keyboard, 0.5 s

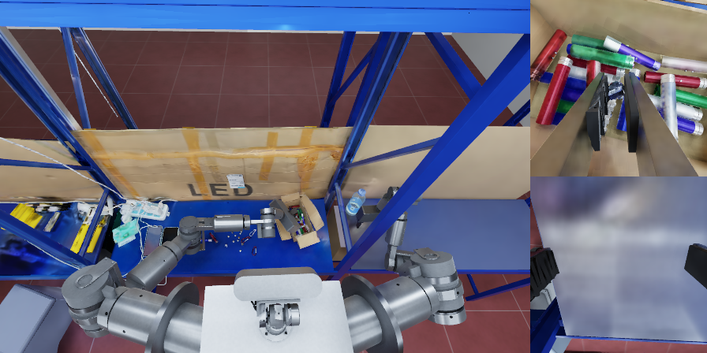R 535 1224 561, -1 100 -2, 100 1 7, 96. L 173 1246 608, 51 81 30, 51 0 -86, 11. Camera 1299, 1 82 57, 100 -1 0

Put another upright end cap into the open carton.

L> f3 z16
